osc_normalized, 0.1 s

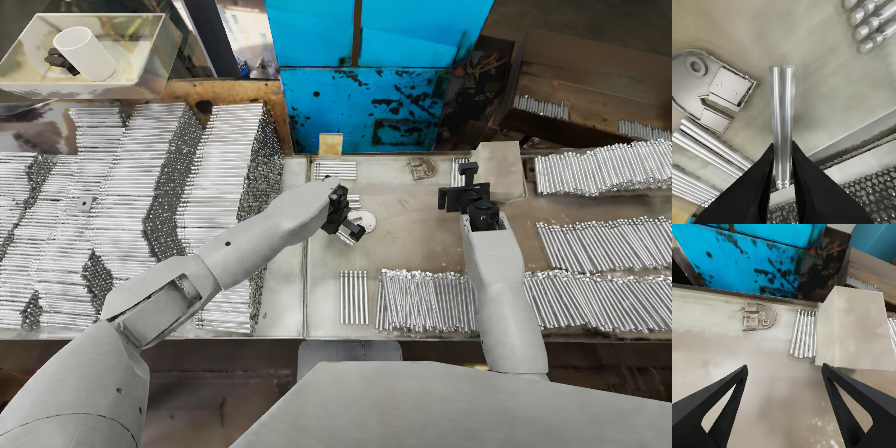R 592 -308 120, 77 -11 -63, 0 -98 17, 89. L 497 73 54, -1 1 -100, -79 61 2, 20. Base. Head 0 66. Camera 162 59 840, 40 0 -91, 0 -100 -1

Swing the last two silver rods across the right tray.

[0.000, 0.000, 0.000, 0.000, 0.000, 0.000, -0.98, 0.158, 0.002, -0.005, 0.008, 0.000, 0.196, 0.69, 0.000, 0.000, 0.000, 0.000, 0.000]
